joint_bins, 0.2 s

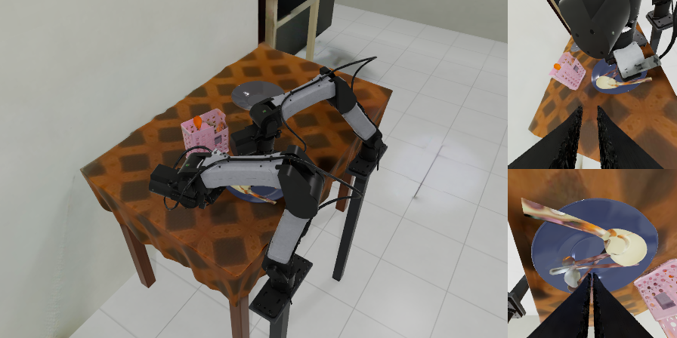R joints 61 129 117 -81 12 -46, 238 45 96, 15 -14 -98, 95 29 10, 5. L joints 17 78 63 -65 62 111, 273 237 219, 32 -82 -47, -88 -7 -46, 23. Camera -258 837 983, 40 -61 -68, -84 -55 0

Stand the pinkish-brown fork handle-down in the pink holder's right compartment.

128 128 129 127 128 128 0 128 128 128 128 128 128 64
